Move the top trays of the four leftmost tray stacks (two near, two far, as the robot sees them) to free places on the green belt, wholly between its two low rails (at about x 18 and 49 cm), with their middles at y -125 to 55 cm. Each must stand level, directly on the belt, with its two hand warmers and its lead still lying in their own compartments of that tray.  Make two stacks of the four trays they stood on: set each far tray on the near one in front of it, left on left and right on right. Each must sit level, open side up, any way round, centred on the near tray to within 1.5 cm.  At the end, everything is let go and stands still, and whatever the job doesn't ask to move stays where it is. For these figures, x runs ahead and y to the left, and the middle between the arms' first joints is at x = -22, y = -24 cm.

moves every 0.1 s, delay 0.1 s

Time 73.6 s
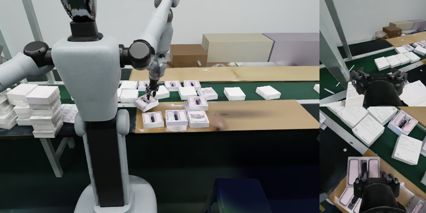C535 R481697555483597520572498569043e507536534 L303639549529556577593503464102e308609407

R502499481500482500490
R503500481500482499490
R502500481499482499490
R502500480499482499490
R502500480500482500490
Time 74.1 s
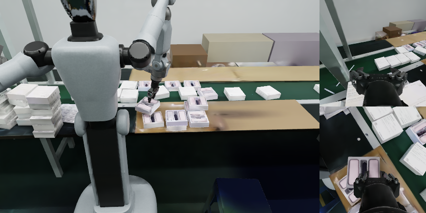C535 R480697547478597513544498590043e503534535 L303639549529556577593503464102e308609407

R502500480500482500490e501499499
R503500481499482499490e502499498
R503500482500483499490
R503499482500482499490
R502500481499482499490
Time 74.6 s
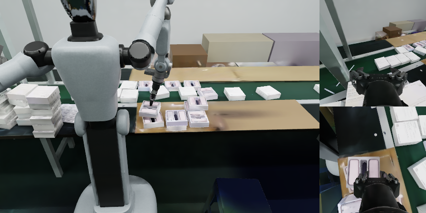C535 R481697537476597505512497599043e502534535 L303639549529556577593503464102e308609407

R502500481499482499490e502500499
R501505484500485500490e509505501
R500508488500490500490
R500508490500493500490
R499506493500494500490
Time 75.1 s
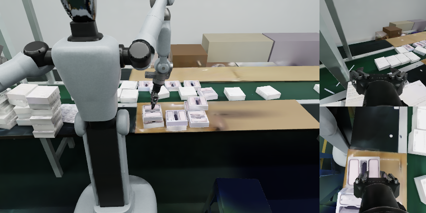C535 R481699530476597499487498599043e502536537 L303639549529556577593503464102e308609407

R500506497e509507501
R500506499e511506500
R499505500500500501460
R499505500500500500460
R499505501500500500460
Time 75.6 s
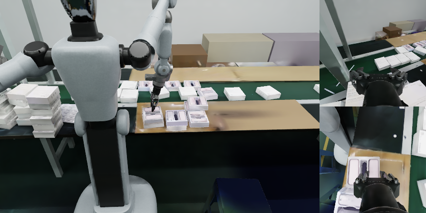C535 R481702529477597498485498599042e504539538 L303639549529556577593503464102e308609407

R499505501
R500503501
hold
hold
hold
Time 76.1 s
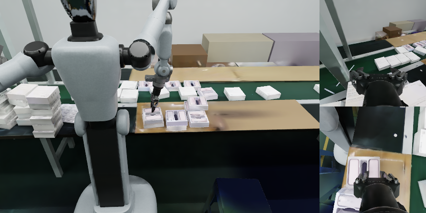C535 R481703529477597498485498599043e505540539 L303639549529556577593503464102e308609407

hold
R499500500500500500517
R499500500500500500517
R499499500500500500515
R500498500500500500505
R500488500
R500478499
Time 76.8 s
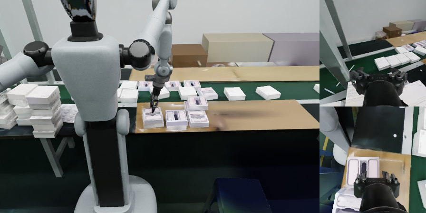C535 R481701530476597498484498599058e504537536 L303639549529556577593503464102e308609407

R504466505
R506458511e496458459
R510456520e497459454
R510457523
R510466522
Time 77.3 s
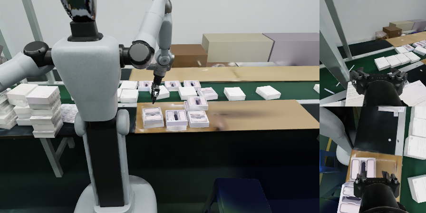C535 R483682535476597497484499599058e502523522 L303639549529556577593503464102e308609407

R509473519
R505486509e506492482
R503495504e509497490
hold
hold
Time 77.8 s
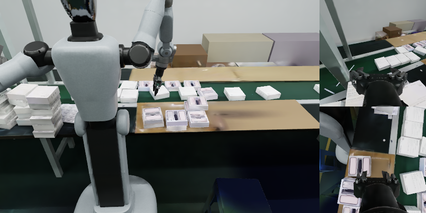C535 R485676539476597498485498599058e501517514 L303639549529556577593503464102e308609407

hold
hold
hold
hold
hold
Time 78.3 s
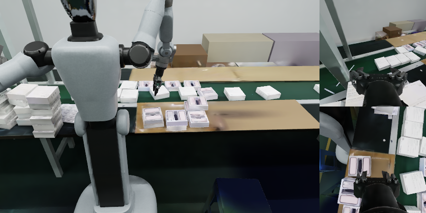C535 R486676539476597498485498599058e501517513 L303639549529556577593503464102e308609407

hold
hold
hold
hold
hold
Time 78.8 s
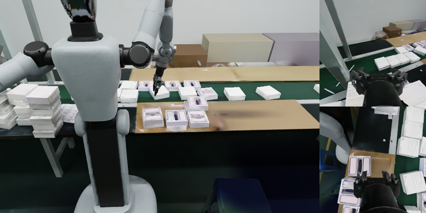C535 R486676539476597498485498599058e501517513 L303639549529556577593503464102e308609407

hold
hold
hold
hold
hold
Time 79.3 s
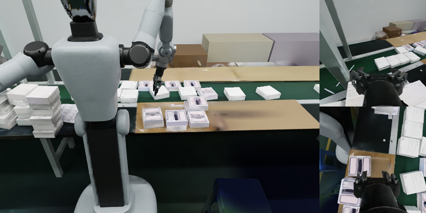C535 R486676539476597498485498599058e501517513 L303639549529556577593503464102e308609407

done
